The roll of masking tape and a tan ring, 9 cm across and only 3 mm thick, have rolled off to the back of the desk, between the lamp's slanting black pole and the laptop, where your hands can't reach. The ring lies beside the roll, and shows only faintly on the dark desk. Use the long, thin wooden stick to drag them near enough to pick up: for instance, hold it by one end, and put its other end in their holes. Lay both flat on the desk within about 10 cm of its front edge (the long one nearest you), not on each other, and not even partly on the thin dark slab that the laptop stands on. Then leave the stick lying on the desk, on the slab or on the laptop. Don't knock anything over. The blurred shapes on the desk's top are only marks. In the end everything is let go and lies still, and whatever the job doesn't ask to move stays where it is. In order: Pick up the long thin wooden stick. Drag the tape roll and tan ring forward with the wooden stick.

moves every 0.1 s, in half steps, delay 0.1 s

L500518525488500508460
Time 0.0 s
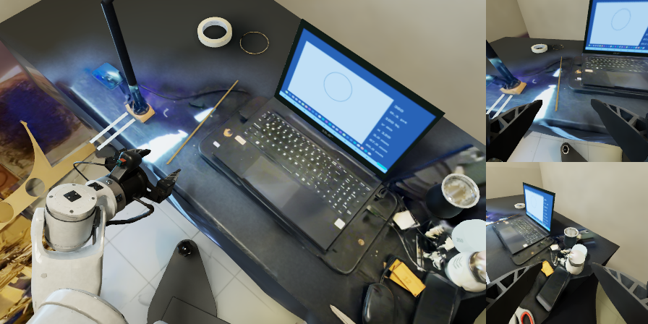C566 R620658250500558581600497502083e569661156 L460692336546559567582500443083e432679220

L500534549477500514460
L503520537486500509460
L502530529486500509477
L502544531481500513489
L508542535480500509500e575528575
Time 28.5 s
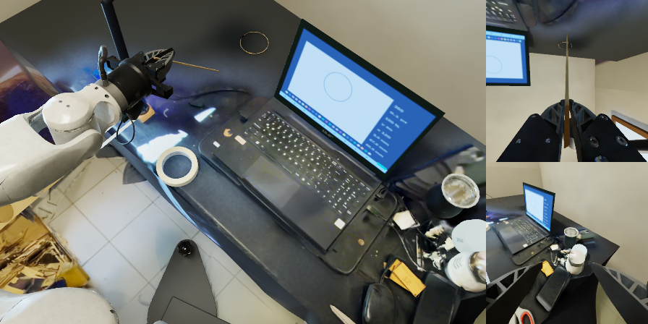C566 R620658250500558581600497502083e569661156 L469649381552522583415502552004e388615267

L547504554501496497497
L543504555500494500497
L543506555500494500497
L540504558499494498497e545552548
L539508556e548550545
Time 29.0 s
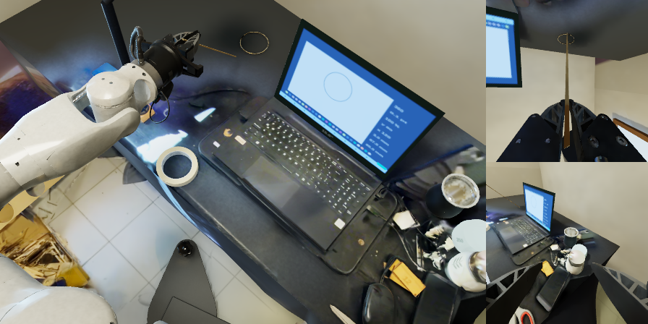C566 R620658250500558581600497502083e569661156 L483651395548521585413504549004e398627282

L535512558497494499497
L532514554497492499497
L527508548
L520510538498496501497
L515508531
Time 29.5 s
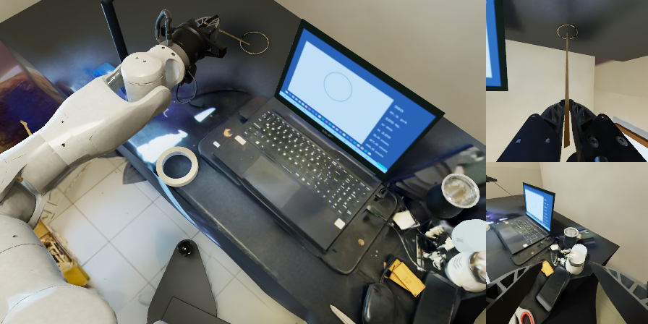C566 R620658250500558581600497502083e569661156 L492653407545522586411506545004e409636292

L513506525
L509508520498498501497
L508508516
L507504514
L506504511
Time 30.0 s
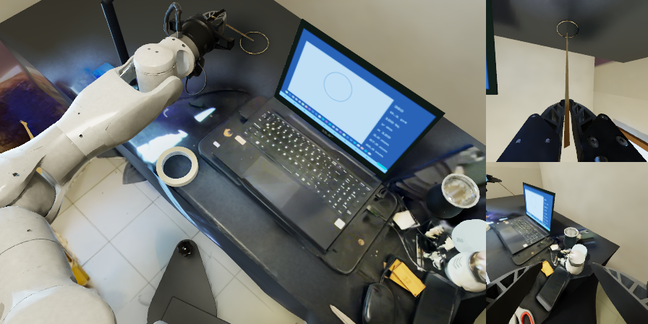C566 R620658250500558581600497502083e569661156 L495654413544523587410506543004e416638296

L505504509500498500497
L505506509
L506504511
L505502509
L504502505
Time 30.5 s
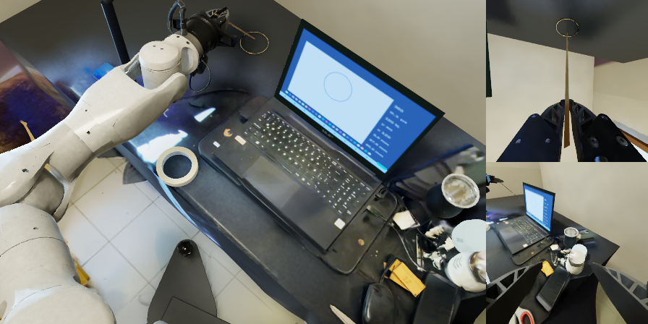C566 R620658250500558581600497502083e569661156 L497655416543523587410507542004e418639298

hold
hold
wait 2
L503524501
L503548503498500501497
L491544486
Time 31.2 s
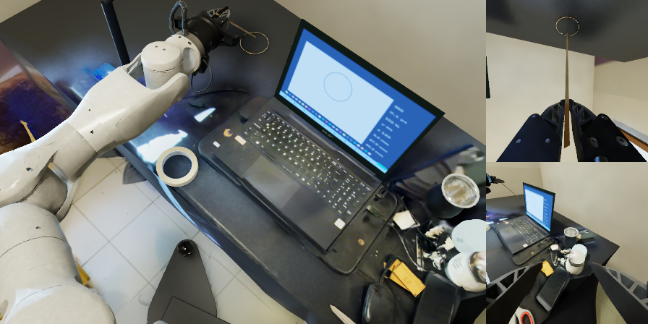C566 R620658250500558581600497502083e569661156 L497657417543523587410506543004e418639298

L477518470496502501497
L467506454497504503497
L466504446499506503497
L467504444499506503497
L467504444497506503497
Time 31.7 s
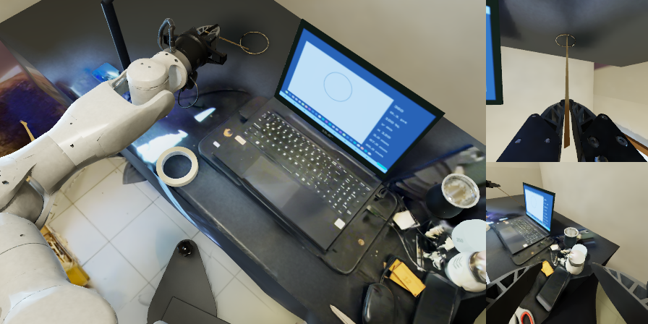C566 R620658250500558581600497502083e569661156 L490661407545525586411505545005e410637292

L465502444497506503497
L466502446
L466502446498506501497
L464502447498506501497
L459502449499506503497
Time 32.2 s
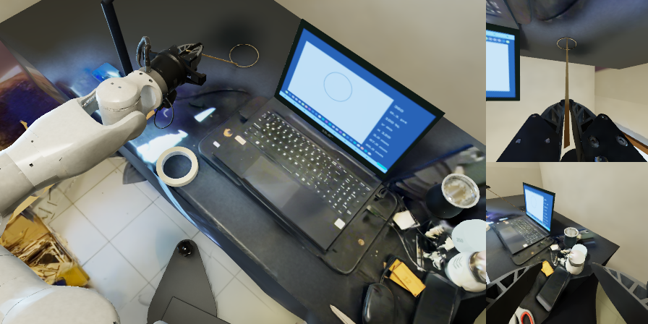C566 R620658250500558581600497502083e569661156 L481661394548527583413505549005e398630282

L462504448497506503497
L459504449496506501497
L460504448496506501497
L457506451496506501497
L459506451496506501497
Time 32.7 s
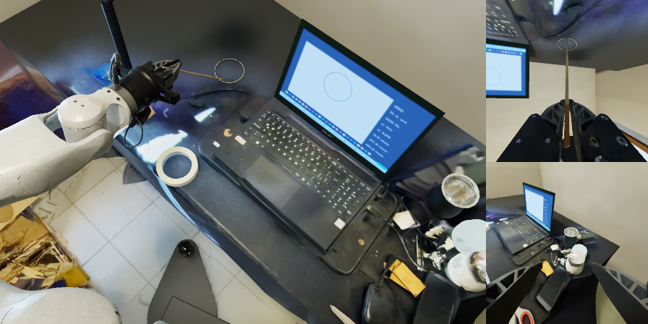C566 R620658250500558581600497502083e569661156 L470661382552529580415504553005e390618270

L455506452496506501497
L457506451496506501497
L455506452495504504497
L455506452495504504497
L455506452e503440467
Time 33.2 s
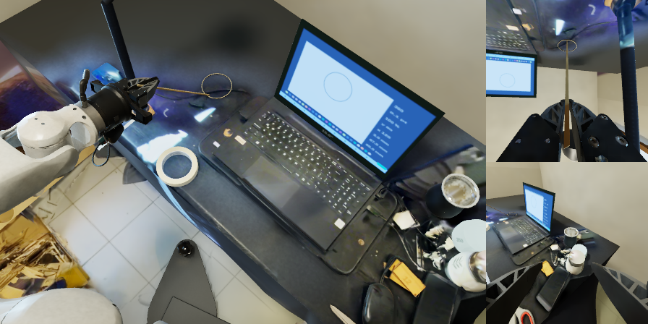C566 R620658250500558581600497502083e569661156 L460661371555531577418504557005e387606260

L455506452496502501497e506440470
L459506451495504504497
L458506453497502503497
L458506453497502503497
L457506451498502505497
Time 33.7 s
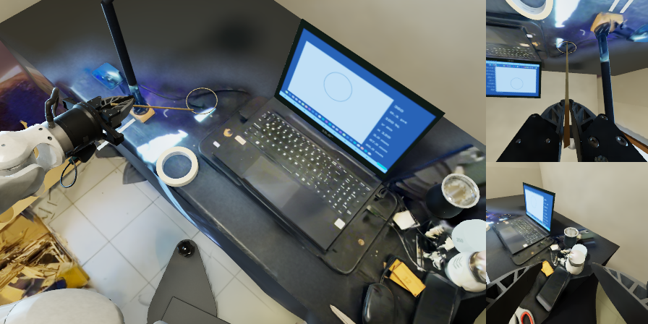C566 R620658250500558581600497502083e569661156 L448661358557534575420504560005e388592251

L456504454498500505497
L458504453498500505497
L458504453498500505497
L458502453498500505497
L456502454498498505497
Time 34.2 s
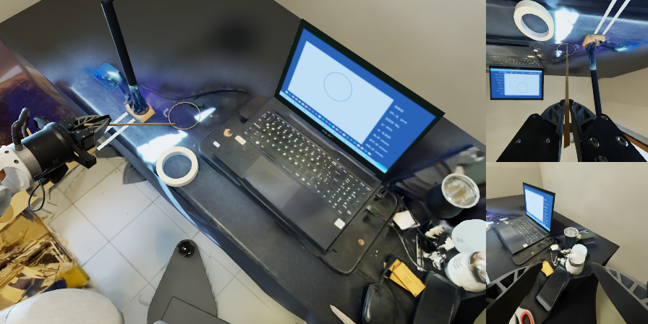C566 R620658250500558581600497502083e569661156 L438661347556537574420501560005e391584243

L457502456498498505497e521464480
L459502455498498507497e522466484
L459504455498498507497
L459504455498498505497
L457502456498498505497
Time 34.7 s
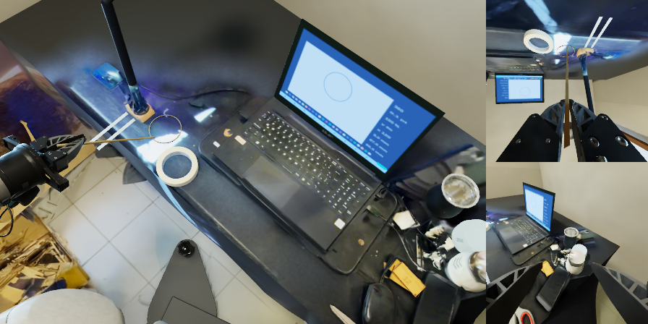C566 R620658250500558581600497502083e569661156 L426661335553540574419498559005e396576236

L459502463500498506497
L463502468
L487486488
L504468505
L520442514e531466485
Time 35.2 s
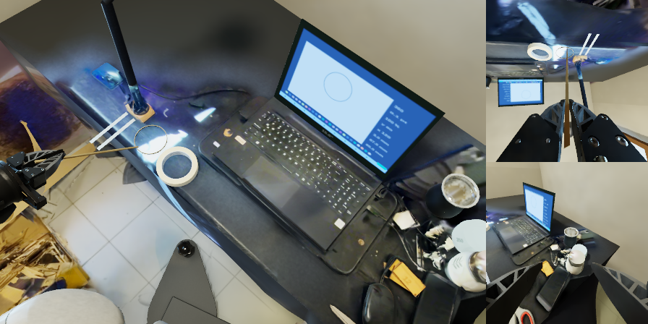C566 R620658250500558581600497502083e569661156 L418660327551542575419495558005e399572232

L524428515e539460480
L518458509
L507488502
hold
hold
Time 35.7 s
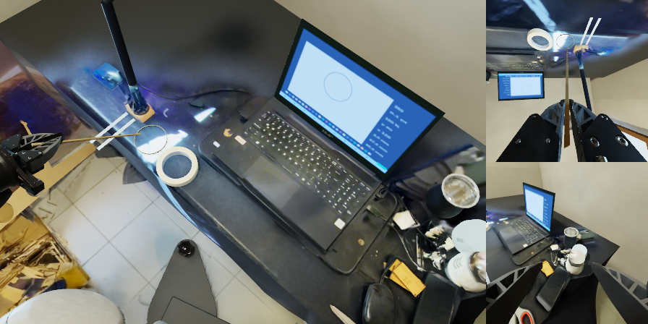C566 R620658250500558581600497502083e569661156 L422649330552542575419495558005e404567229

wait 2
L500502500475480466497
L500500500451462433497
L504498499447458421497
L502498499447456421497
L501500497447456421497
L501500497447456421497
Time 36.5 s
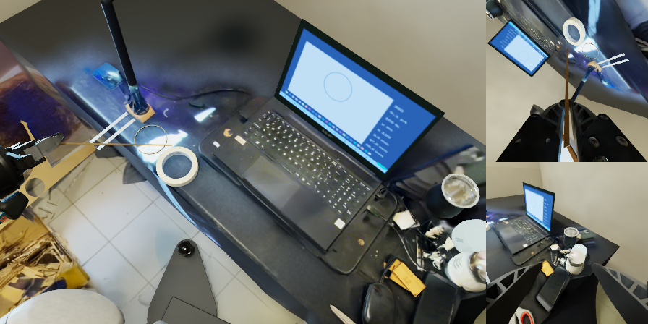C566 R620658250500558581600497502083e569661156 L422649330552542574425565515005e404567229

L501502497447458421497e513482519
L501504497445458422497e518476528
L523518494456480458497
L549528489471504491497
L561532487473512497497
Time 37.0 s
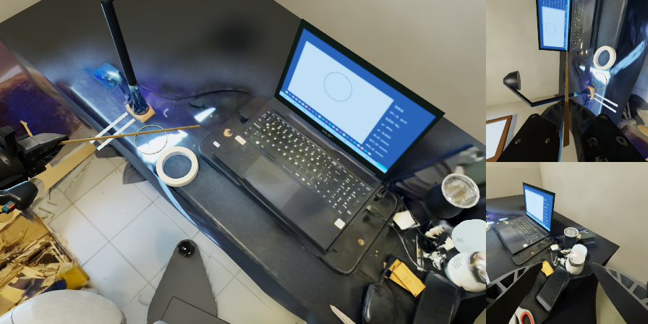C566 R620658250500558581600497502083e569661156 L424650330553544573474590464005e407563233

L563536486471514497497
L550530491478512497497
L552532490478510497497
L557536488474512499497
L553532488476512498497
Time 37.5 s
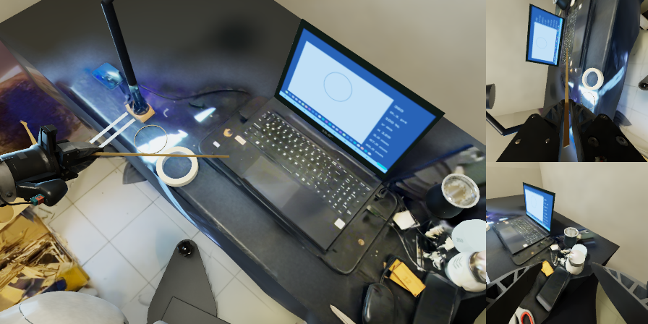C566 R620658250500558581600497502083e569661156 L439659327561558553471579446005e409561243

L551532488476510498497
L557538488473512497497
L549532489478512497497
L545532490476512498497
L554538490472512499497
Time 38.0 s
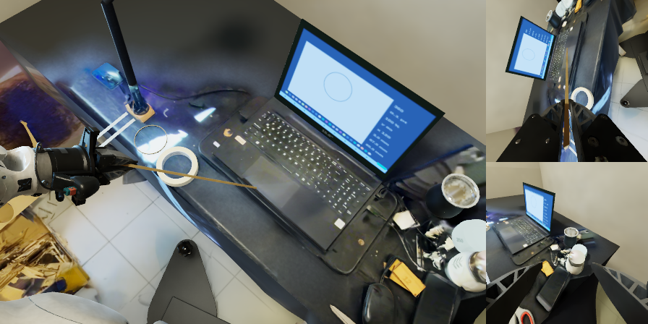C566 R620658250500558581600497502083e569661156 L453667324567566533467566433005e411561256

L544532493478510499497e494520542
L543532491478512497497e489526542
L552536492473512497497
L540528492480510498497
L540530492478510499497
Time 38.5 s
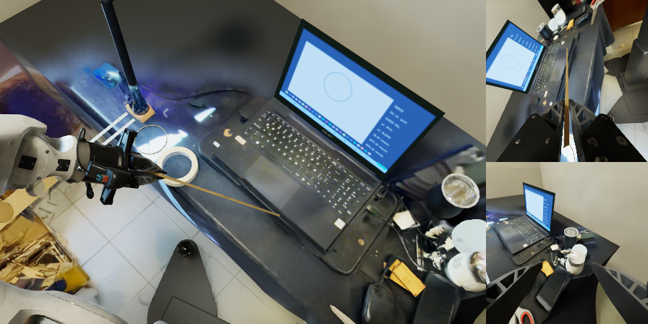C566 R620658250500558581600497502083e569661156 L466676322571570510461551423005e412566270

L550538491470512498497e495548559
L538530493478510497497e484546540
L535530496480510497497
L546540492473512497497
L534530494480510498497
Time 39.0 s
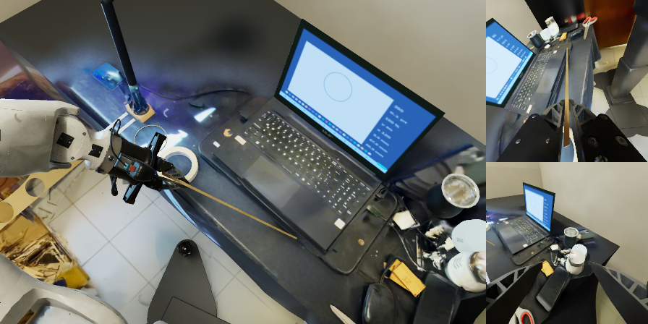C566 R620658250500558581600497502083e569661156 L477684319572568488454533418005e412576283

L530534496480510498497e499556539
L542544494474512499497e505572551
L535538496478508499497
L531540498480508498497
L537552496478510497497e535570551
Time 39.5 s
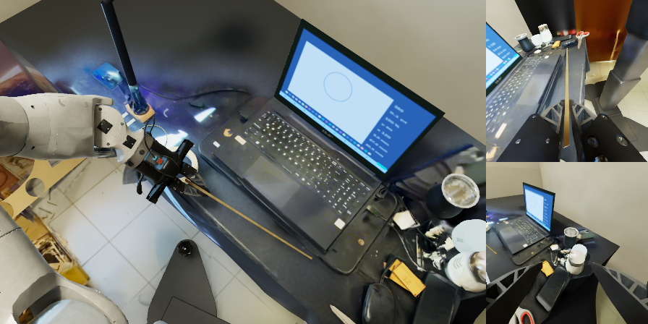C566 R620658250500558581600497502083e569661156 L487693317572562468447517417005e417590296

L534556494478510499497e531576544
L527558499481506500497
L525564498485508499497
L518556498489506500497
L513548500492504501497e520558514
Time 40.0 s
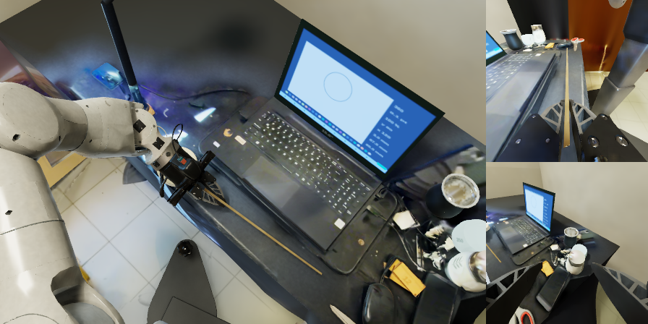C566 R620658250500558581600497502083e569661156 L495708315569554452441504419005e428607307

L511546500491504499497e519560510
L507534502494502500497
L503520501
L503506503500500500519
L500502500499500498519
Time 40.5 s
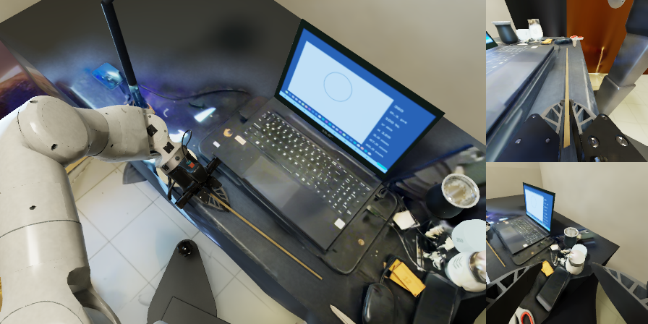C566 R620658250500558581600497502083e569661156 L497716315568551448439500421005e432616309

L500500500500500500514
hold
hold
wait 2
L490464508
L483428512
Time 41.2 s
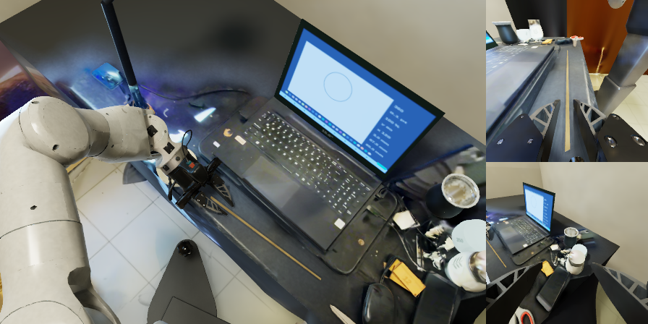C566 R620658250500558581600497502083e569661156 L497716315568551448439500421022e432617309

L483410519
L483412512
L482412515e451462471
L482410515e451468469
L493446509
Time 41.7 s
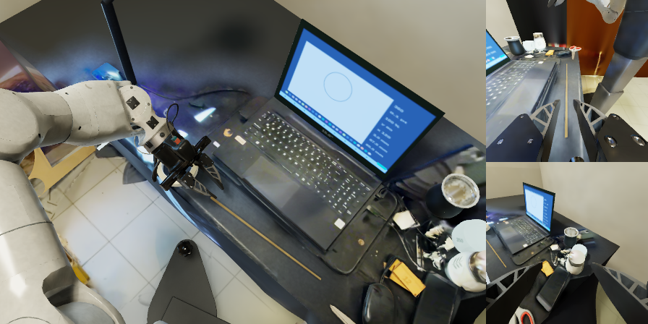C566 R620658250500558581600497502083e569661156 L491693319568552447439499421022e422604304

L503482503
hold
hold
hold
hold
